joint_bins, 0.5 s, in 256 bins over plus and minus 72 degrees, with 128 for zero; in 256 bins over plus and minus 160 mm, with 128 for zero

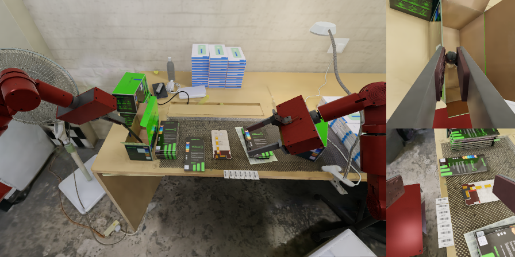R joints 148 -72 -96 -80 74 110 -45, 488 -178 180, 13 75 -65, 98 -18 0, 94. L joints -136 -65 129 -107 -49 86 -54, 602 269 158, 43 -41 -80, -5 -90 44, 11. Torso joints 569. Base. Head 0 45. Camera 111 1 609, 71 0 -71, 0 -100 -1

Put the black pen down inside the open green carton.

128 127 130 128 126 130 127 255 133 127 130 128 132 124 128 0 128 128 128 128 128 128
